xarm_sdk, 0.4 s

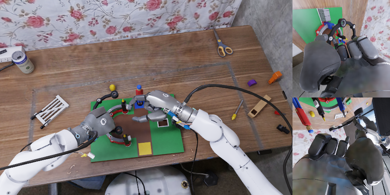R 445 28 262, -4 81 -58, -96 -20 -21, 29, tips -67 -145 225, -65 -184 227, -24 -140 128, -9 -151 127, 10 -155 115. L 432 155 191, 36 28 -89, 70 -71 5, 17, tips -64 159 206, -63 185 207, -31 151 116, -11 156 108, 6 158 101. Camera 112 38 1037, 45 -8 -89, -17 -98 0
right.set_servo_cartesian([445.3, 28.1, 262.0, -160.4, 51.7, -62.5])
right.set_gripper_position(264)
right.move_thumb(-67.1, -145.2, 225.2)
right.move_index(-64.5, -184.1, 227.3)
right.move_middle(-23.8, -140.1, 127.6)
right.move_ring(-8.9, -151.2, 126.9)
right.move_little(10.0, -154.8, 115.2)
left.set_servo_cartesian([431.7, 155.2, 190.9, 176.7, -26.8, 45.8])
left.set_gripper_position(148)
left.move_thumb(-63.7, 159.5, 205.7)
left.move_index(-63.5, 185.0, 206.6)
left.move_middle(-30.5, 151.2, 115.5)
left.move_ring(-10.7, 155.9, 108.2)
left.move_little(5.9, 158.2, 101.2)

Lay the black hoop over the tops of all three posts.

right.set_servo_cartesian([445.2, 28.1, 261.9, -160.2, 51.6, -62.3])
right.set_gripper_position(291)
right.move_thumb(-66.7, -145.9, 225.0)
right.move_index(-64.3, -183.6, 227.2)
left.set_servo_cartesian([431.4, 133.3, 177.4, 179.7, -30.4, 41.7])
left.set_gripper_position(0)
left.move_thumb(-63.8, 159.4, 205.7)
left.move_ring(-10.8, 155.9, 108.1)
left.move_little(5.9, 158.3, 101.1)
